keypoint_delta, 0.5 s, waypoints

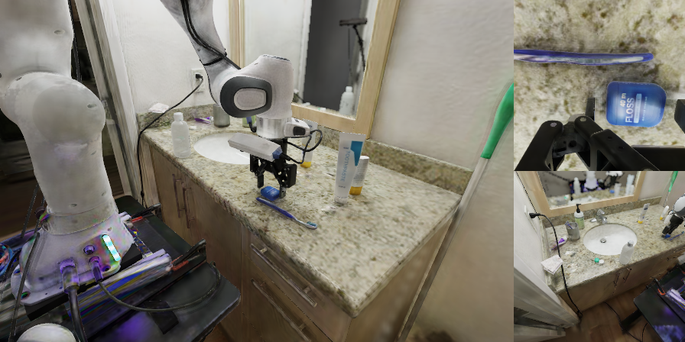R 44 373 610, 0 100 0, -73 0 68, 77. Camera 386, 0 45 89, 100 -1 0

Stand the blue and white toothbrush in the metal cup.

R508464493473504502501493515
